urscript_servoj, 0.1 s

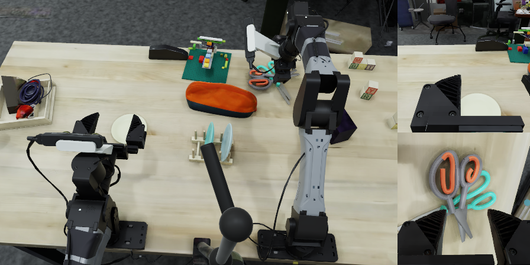R joints 1 142 136 -64 -10 -95, 567 -209 75, 34 18 -93, 93 11 36, 61. L joints -1 -1 1 -3 0 1, 262 248 180, 100 0 -3, 0 -100 -2, 93. Camera -204 -6 872, 53 3 -85, 6 -100 0
servoj([0.0161, 2.4718, 2.3712, -1.1138, -0.1687, -1.6666]) # right
rq_move(88) # right
servoj([-0.0095, -0.0238, 0.0170, -0.0603, -0.0015, 0.0175]) # left
rq_move(0) # left

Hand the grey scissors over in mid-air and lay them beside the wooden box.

servoj([0.0339, 2.4876, 2.3932, -1.1428, -0.1023, -1.6431]) # right
rq_move(89) # right
